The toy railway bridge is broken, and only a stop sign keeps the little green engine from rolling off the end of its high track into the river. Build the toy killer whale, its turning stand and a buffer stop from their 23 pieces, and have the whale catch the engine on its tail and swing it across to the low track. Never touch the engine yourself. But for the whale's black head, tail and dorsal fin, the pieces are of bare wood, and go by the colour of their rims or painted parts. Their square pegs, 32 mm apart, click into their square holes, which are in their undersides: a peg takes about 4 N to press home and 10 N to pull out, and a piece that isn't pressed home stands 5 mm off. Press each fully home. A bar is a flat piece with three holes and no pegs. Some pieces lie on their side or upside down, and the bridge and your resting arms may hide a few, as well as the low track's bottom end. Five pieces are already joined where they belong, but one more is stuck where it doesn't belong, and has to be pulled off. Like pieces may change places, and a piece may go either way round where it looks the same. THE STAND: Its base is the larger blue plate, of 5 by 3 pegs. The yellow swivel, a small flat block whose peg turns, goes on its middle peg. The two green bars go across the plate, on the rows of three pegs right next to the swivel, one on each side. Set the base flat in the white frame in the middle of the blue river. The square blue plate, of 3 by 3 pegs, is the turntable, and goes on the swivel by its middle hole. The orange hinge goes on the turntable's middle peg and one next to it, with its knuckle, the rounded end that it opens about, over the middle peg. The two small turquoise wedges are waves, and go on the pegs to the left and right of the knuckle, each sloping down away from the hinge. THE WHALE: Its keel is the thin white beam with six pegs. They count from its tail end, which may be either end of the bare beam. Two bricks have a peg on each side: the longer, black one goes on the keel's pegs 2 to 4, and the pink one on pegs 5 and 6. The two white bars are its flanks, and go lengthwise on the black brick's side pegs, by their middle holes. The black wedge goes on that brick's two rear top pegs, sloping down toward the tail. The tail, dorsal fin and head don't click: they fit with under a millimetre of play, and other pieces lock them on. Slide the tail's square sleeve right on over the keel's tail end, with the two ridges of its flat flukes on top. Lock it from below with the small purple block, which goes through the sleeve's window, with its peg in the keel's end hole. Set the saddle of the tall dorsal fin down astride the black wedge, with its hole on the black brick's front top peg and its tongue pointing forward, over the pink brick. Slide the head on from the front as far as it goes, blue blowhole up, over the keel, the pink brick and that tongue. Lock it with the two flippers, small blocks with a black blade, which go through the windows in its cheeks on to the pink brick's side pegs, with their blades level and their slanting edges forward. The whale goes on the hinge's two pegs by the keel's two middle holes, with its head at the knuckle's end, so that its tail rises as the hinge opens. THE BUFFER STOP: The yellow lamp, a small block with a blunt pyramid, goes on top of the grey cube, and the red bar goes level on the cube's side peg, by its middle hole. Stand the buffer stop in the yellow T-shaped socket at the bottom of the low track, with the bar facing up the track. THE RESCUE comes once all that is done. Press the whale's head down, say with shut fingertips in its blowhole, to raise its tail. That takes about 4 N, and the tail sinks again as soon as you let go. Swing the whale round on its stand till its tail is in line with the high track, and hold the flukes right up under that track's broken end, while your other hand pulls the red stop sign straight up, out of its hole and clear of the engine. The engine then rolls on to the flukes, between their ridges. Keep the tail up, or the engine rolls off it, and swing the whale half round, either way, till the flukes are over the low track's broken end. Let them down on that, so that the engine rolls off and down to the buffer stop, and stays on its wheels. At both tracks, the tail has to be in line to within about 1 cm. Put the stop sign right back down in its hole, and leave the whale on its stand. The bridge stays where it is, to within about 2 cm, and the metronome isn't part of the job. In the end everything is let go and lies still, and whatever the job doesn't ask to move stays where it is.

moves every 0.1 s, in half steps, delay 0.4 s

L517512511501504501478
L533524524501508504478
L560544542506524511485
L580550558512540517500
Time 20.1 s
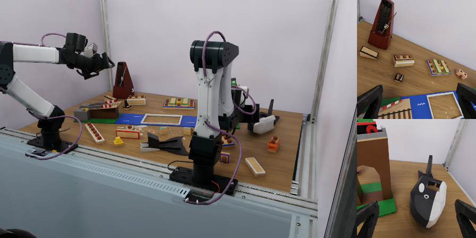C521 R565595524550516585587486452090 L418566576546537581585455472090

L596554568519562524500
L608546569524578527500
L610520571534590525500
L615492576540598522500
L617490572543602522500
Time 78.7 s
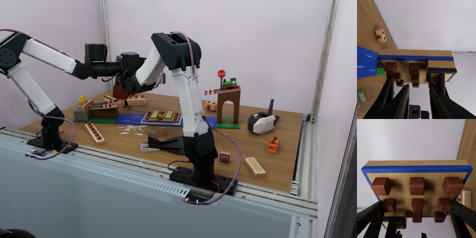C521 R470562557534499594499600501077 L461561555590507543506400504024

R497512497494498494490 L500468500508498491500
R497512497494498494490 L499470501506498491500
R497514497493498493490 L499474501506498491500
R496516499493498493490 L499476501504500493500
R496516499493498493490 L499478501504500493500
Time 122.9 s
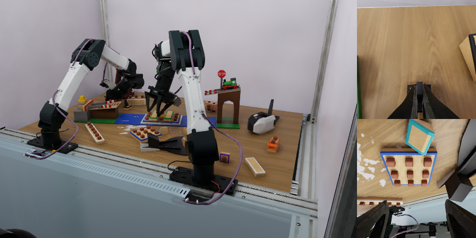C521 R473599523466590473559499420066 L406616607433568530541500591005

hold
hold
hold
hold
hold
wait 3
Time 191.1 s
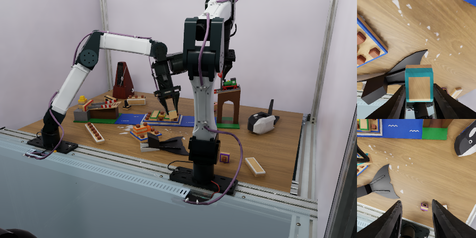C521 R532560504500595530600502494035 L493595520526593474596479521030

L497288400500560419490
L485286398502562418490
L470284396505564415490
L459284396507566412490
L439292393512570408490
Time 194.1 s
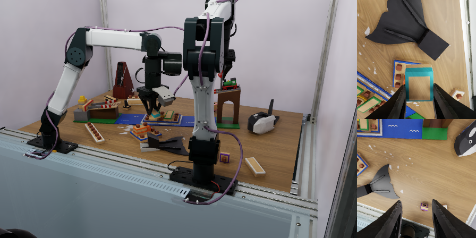C521 R532560504500595530600502494035 L474593506493600505429499429031

L510538518506506497490
L513520515
L510508513
L504504513
L500504511
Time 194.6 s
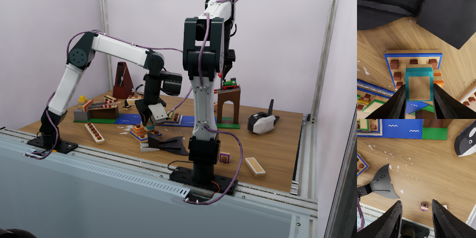C521 R532560504500595530600502494035 L469607513483596521419499441030

L497504511
L499502510
L496502507
L497502503
hold
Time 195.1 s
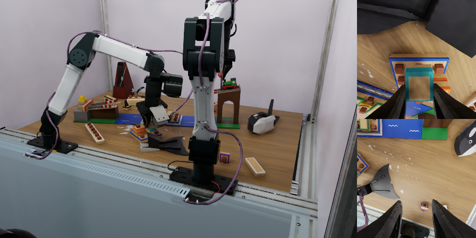C521 R532560504500595530600502494035 L471608514486597522419501441030

hold
hold
L497502500
L496504501
L494506503
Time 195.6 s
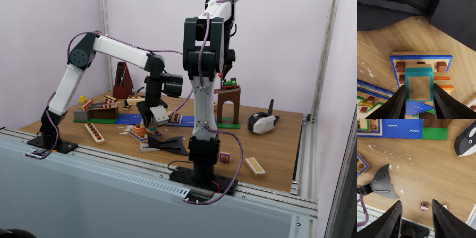C521 R532560504500595530600502494035 L471608515485596522419501442030

L497506503500502500490
L499504504
L500502506
L500502506
L500500506501502499490
L501498504
L501496501
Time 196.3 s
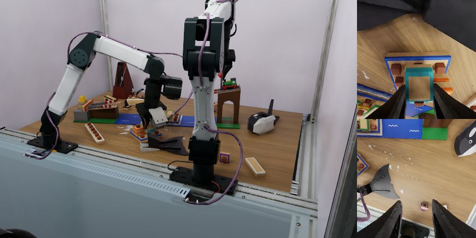C521 R532560504500595530600502494035 L469610515484596522418499442030

L501494501
L501494501
L501494501
L501494501
L501494501
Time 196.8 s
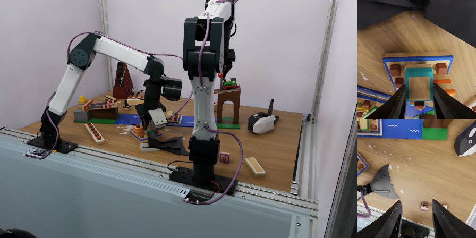C521 R532560504500595530600502494035 L469611516484596523418499443030

L500494500
L500494500
L500496500
L500496500
L500496500
L500496500
L500494500
L500494500
L500494500
L500494500
L500496500
L500496500
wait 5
L499504499
L499508499499498501490
L499512499499498504490
L500514500
L500512500
L500512500
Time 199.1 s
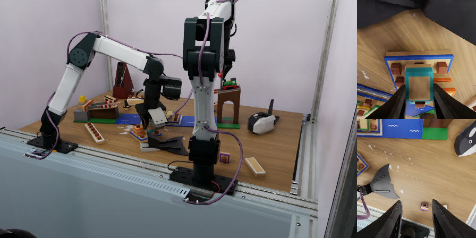C521 R532560504500595530600502494035 L469611516484596523418500443030

L500512500
L500512500
L499512499
L500512500
L500512500
L500512500
L500512497
L500508497
L501502499
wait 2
L503514494
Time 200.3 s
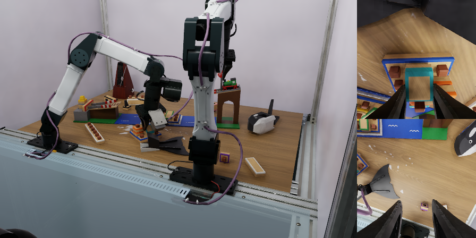C521 R532560504500595530600502494035 L469612516483596523418499443030

L503528491497500497490
L503536489496500499490
L500542486494500500490
L498536487
L497532489
L497532489
L497532489
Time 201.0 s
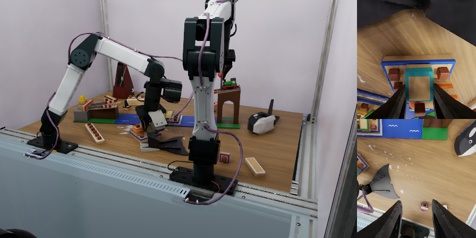C521 R532560504500595530600502494035 L469613516483596523418499443030

L498516493499502499490
L501498499503502497490
hold
hold
L504502496
L504502496
L504502496
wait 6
L500500500499500499524
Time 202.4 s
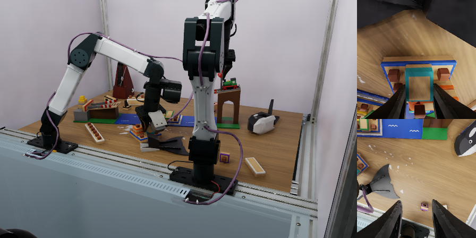C521 R532560504500595530600502494035 L469613516483596523418500442030

L500500500499500499524
L501498499499500499519
L501490499
L501490499
L500490500
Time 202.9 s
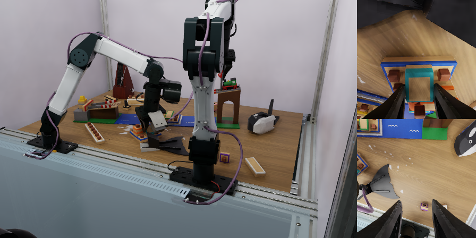C521 R532560504500595530600502494035 L469614516484596523418500442033

L503470494
L506450491
L508422486494500497500
L505408480490500496500
L483414500474500489500
L461422523462502479500
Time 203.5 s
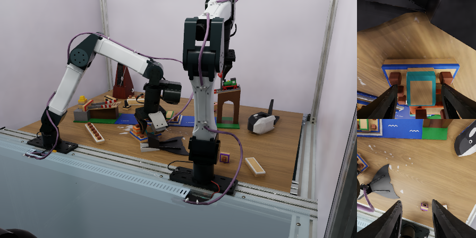C521 R532560504500595530600502494035 L470614516485596523418501442053

L438444549449502470500
L433464574442502463500
L450498569446506461500
L470522551451512461500
L496542518466516469500
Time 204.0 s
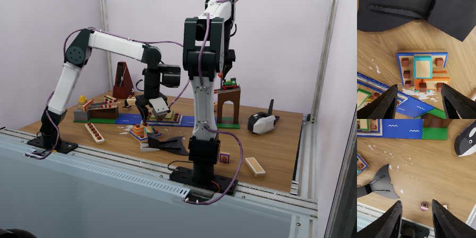C521 R532560504500595530600502494035 L470601516493599512419501442053

L514546497477518475500
L525526486487516479500
L525512486491512483500
L518504490494506489500
L510504490494504492500
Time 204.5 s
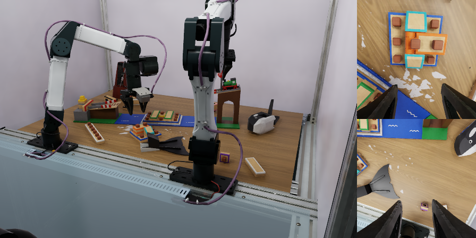C521 R532560504500595530600502494035 L457601531506599486422496437053

L507504490494504494500
L504504490494504494500
L503502491496504496500
L501502493
hold
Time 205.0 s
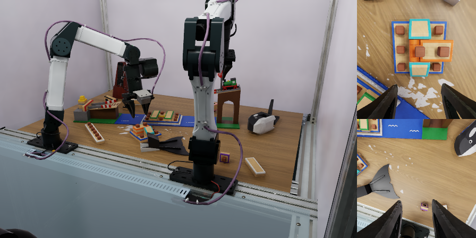C521 R532560504500595530600502494035 L459604530513598482419500441053

hold
hold
hold
hold
hold
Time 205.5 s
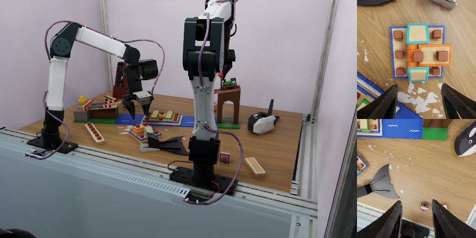C521 R532560504500595530600502494035 L460605529514597480418500442053

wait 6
L503510497
L506520491499502501500
L507532490
L508536491
L510534496
L511534497
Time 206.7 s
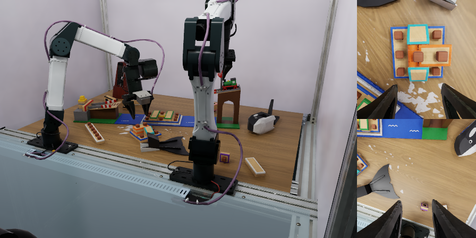C521 R532560504500595530600502494035 L460605529515597480418500443053

L511532497
L510536496
L506536497
L507536498499496504500
L506538497497496506500
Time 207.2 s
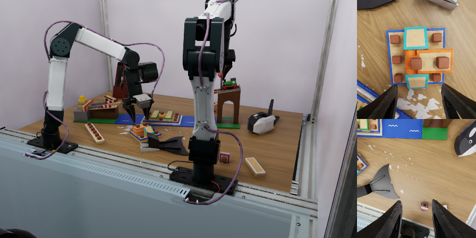C521 R532560504500595530600502494035 L460608527516597480417502444053

L506534497497496506500
L504530499497496506500
L503526500497496506500
L500524500497496506500
L500524500497498506500
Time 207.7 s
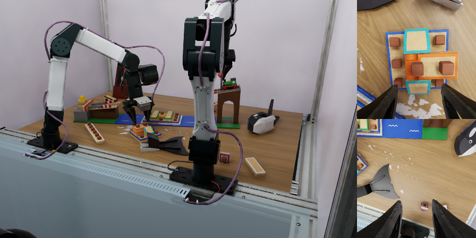C521 R532560504500595530600502494035 L461610526517597480417503445053

L500524500497498506500
L500522500497498506500
L500514500
L500504500
hold
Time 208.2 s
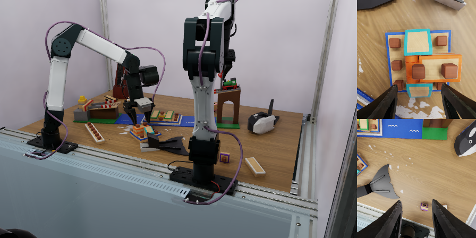C521 R532560504500595530600502494035 L462611526517597480417503444053

hold
hold
L500498500500500500465
L500498500500500500465
L500498500500500500477
L500498500500500500489
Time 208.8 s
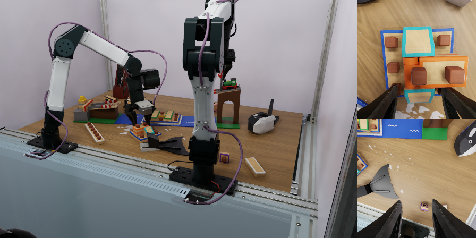C521 R532560504500595530600502494035 L461614526514597479418500443053

L500498500500500500489
L500498500500500500489
L500480500
L500460500
L502434507500494500490
L507408515501490499490
L516398541503472497490
L518398562503458497490
